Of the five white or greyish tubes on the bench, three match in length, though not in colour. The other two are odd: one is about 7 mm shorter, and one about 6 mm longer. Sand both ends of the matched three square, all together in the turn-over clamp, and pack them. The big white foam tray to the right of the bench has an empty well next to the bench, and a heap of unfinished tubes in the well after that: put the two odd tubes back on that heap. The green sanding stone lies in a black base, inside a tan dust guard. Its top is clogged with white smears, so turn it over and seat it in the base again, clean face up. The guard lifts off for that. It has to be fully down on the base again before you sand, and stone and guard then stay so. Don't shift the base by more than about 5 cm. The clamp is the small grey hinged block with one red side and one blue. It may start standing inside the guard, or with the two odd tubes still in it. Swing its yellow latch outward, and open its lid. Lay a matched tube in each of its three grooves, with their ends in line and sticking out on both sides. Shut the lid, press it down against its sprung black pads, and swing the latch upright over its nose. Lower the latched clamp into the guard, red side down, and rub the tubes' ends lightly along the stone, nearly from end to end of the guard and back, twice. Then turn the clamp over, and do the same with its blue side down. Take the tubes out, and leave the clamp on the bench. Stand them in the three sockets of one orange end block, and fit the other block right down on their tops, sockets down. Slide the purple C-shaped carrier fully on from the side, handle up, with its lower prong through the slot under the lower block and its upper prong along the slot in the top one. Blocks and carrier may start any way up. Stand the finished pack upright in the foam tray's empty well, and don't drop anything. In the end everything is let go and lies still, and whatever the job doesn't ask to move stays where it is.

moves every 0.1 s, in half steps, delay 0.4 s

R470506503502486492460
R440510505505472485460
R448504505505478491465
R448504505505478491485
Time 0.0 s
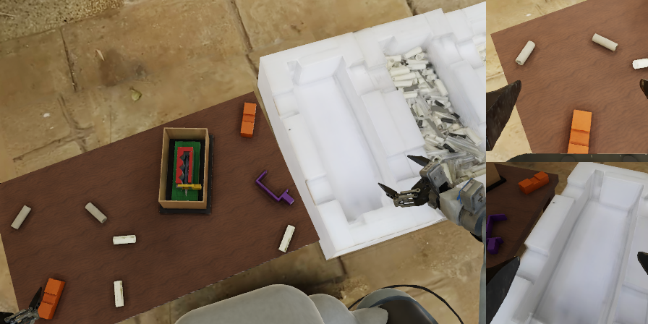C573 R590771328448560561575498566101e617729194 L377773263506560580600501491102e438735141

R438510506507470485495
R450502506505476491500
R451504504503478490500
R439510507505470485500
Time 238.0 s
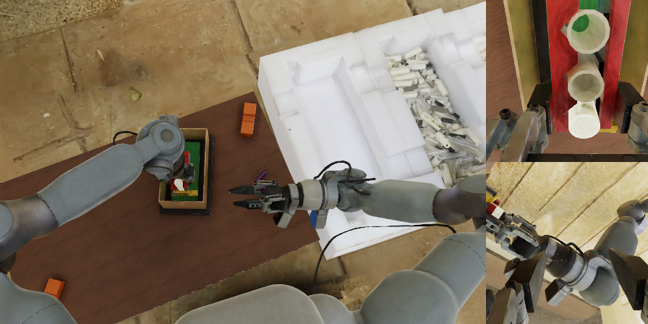C573 R495766310403477492523430432057e621714289 L462798326501600499600499498041e398689271

L494514498
L494510500
L498512499
L501514496e511482512
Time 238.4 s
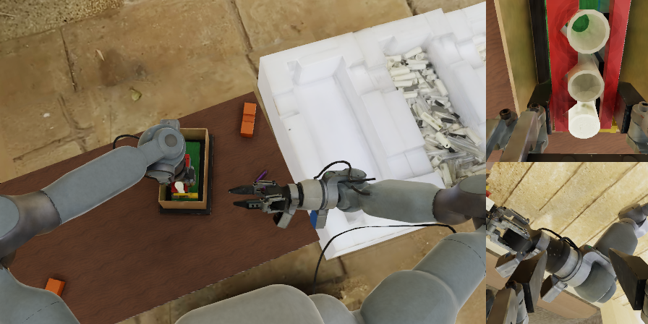C573 R495766310403477492523430432057e621714289 L462802325501600499600499498041e400687273

L501514496e515478513
L496508499
L495504503
L498502501
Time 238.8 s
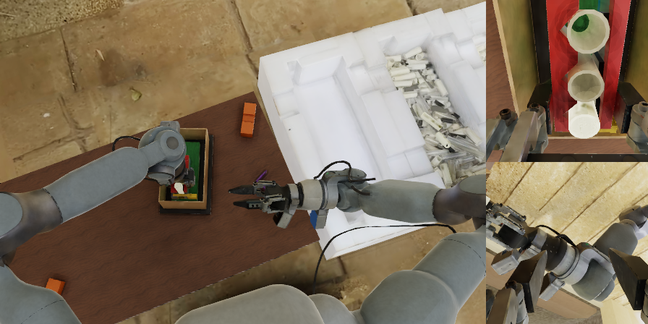C573 R495766310403477492523430432057e621714289 L462805325501600500600499498041e401685274

hold
hold
hold
L500502500
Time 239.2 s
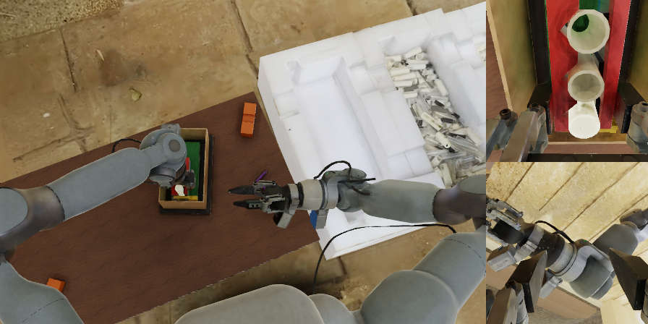C573 R495766310403477492523430432057e621714289 L461806325500600500600500498041e402684275

L500504500
L500506500
L501508498e510488507
L501508498e512486510
L498506499
L497504503
L500506500
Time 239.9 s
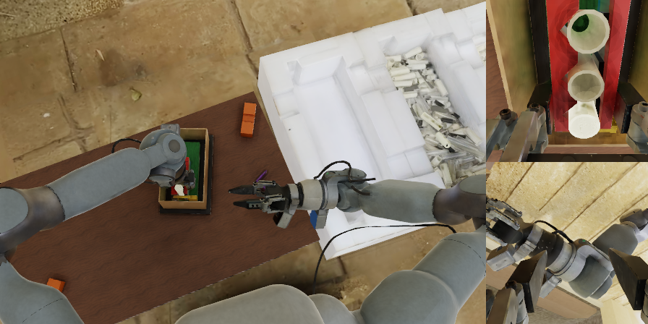C573 R495766310403477492523430432057e621714289 L462807325501600500600499498041e402683275

L500508500
L501508498e508494507
L501508498e510490507
L500500500
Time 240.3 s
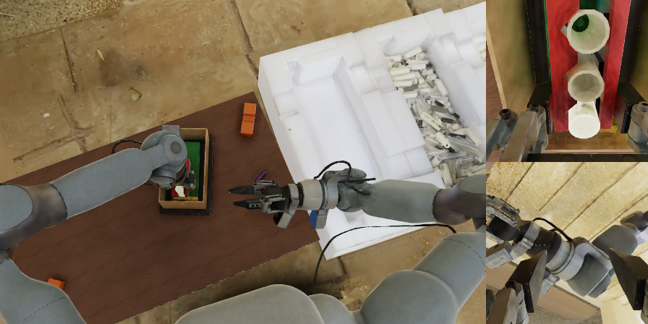C573 R495766310403477492523430432057e621714289 L461808325500600500600500498041e404682276

hold
hold
hold
L500502500
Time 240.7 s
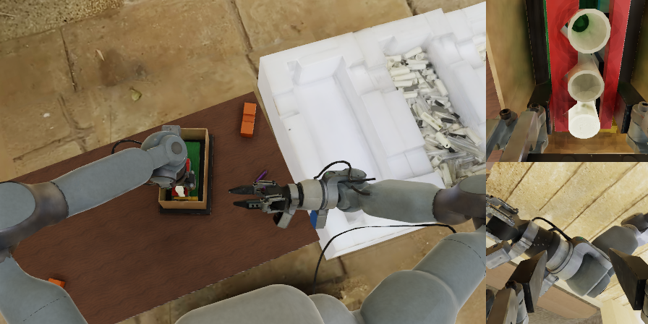C573 R495766310403477492523430432057e621714289 L461808325500600500600500498041e405681277

L500504500
L502504509
L501502519
L500502529
L500502535
L498502541
L500502542
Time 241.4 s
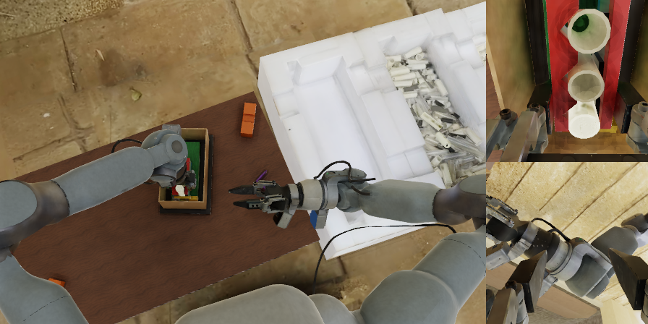C573 R495766310403477492523430432057e621714289 L461808326500600499600500497041e405681278

L499502544
L499500544
L498500541
L499500537
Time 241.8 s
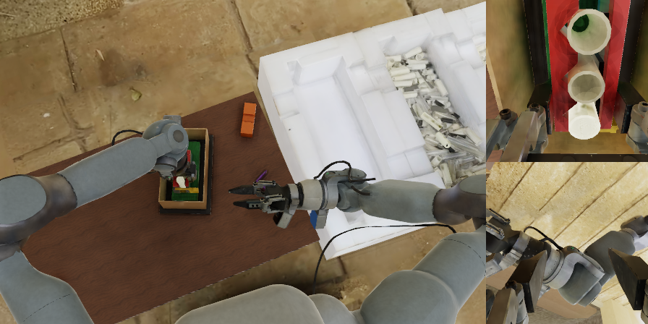C573 R495766310403477492523430432057e621714289 L462809333500600499600500497041e409682280

L501500532
L500500527
L499500518
L500500513
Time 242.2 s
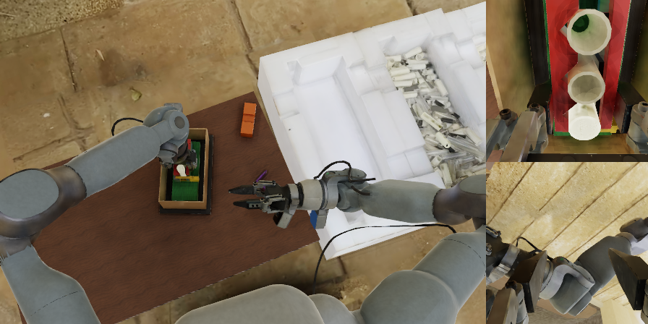C573 R495766310403477492523430432057e621714289 L462809340500600500600500498041e413683282

L501502504
L501504496
L500502487
L500502479
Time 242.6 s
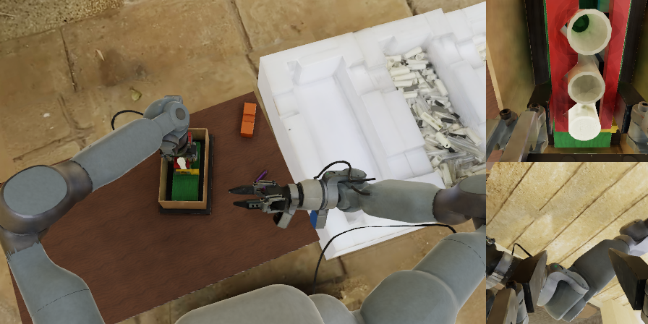C573 R495766310403477492523430432057e621714289 L461809345500600500600500498041e415684284

L502502467
L501504461
L501504456
L499504454
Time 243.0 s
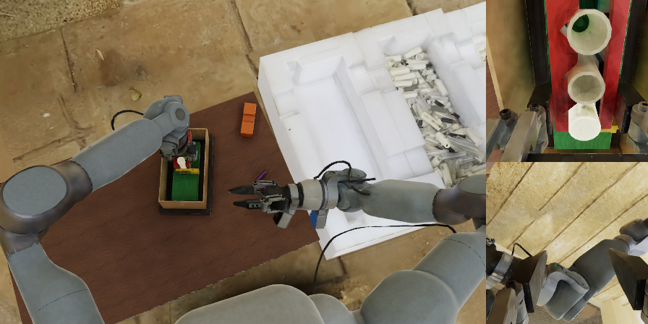C573 R495766310403477492523430432057e621714289 L462809344500600501600500498041e414684283

L498502451
L498502451
L499502454
L500502458
